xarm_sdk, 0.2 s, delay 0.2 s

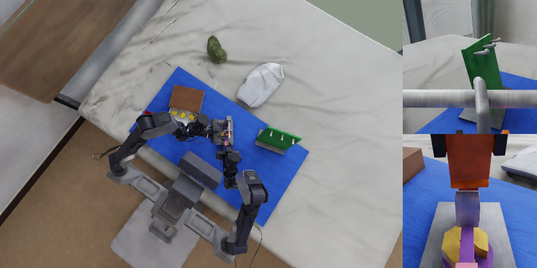R 375 -56 88, 65 44 -61, 56 -83 0, 37. L 419 -23 193, 54 -76 -37, -82 -58 0, 50. Camera 208 -14 1204, 13 9 -99, 55 -83 -1
right.set_servo_cartesian([374.8, -56.4, 88.3, 179.8, -52.3, 34.3])
right.set_gripper_position(331)
left.set_servo_cartesian([419.3, -22.8, 193.1, 179.9, -68.4, -54.8])
left.set_gripper_position(452)

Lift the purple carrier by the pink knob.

right.set_servo_cartesian([375.5, -56.0, 88.7, 179.8, -52.3, 34.3])
right.set_gripper_position(322)
left.set_servo_cartesian([419.2, -24.7, 193.1, 180.7, -68.5, -55.5])
left.set_gripper_position(447)
